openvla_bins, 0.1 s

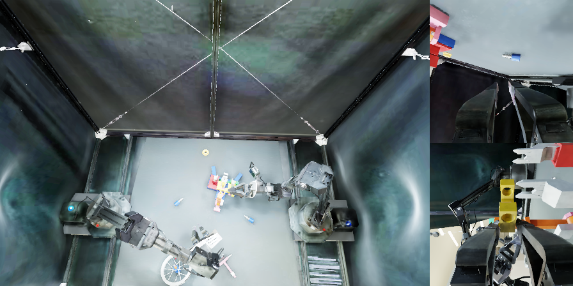R 65 212 1148, -100 -3 -6, -7 43 90, 17. L -77 362 1118, -30 -41 86, -82 57 -2, 13. Camera 1269, 3 -43 -90

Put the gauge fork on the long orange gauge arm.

128 128 128 128 128 128 1 128 128 128 128 128 128 55
